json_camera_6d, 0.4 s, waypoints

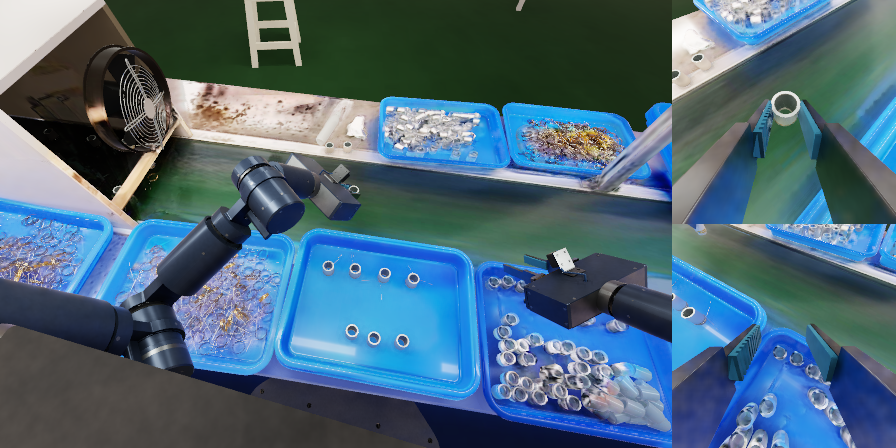R 358 79 622, -29 -18 94, 92 -33 22, 43. L 35 -75 751, 54 0 84, 63 66 -41, 24. Base. Head 14 57. Camera 675, 1 -53 -85
{"right": {"position": [0.358, 0.079, 0.622], "rotation": [-0.268, -0.929, -0.254, 0.920, -0.325, 0.219], "gripper": 0.043}, "left": {"position": [0.035, -0.075, 0.751], "rotation": [0.552, -0.754, -0.356, 0.634, 0.657, -0.407], "gripper": 0.024}, "base": [0.000, 0.000, 0.000], "head": [0.251, 1.000]}

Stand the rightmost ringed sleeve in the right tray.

{"right": {"position": [0.358, 0.079, 0.622], "rotation": [-0.268, -0.929, -0.254, 0.920, -0.325, 0.219], "gripper": 0.043}, "left": {"position": [0.130, 0.022, 0.693], "rotation": [0.653, -0.620, -0.435, 0.412, 0.773, -0.483], "gripper": 0.018}, "base": [0.000, 0.000, 0.000], "head": [0.251, 1.000]}
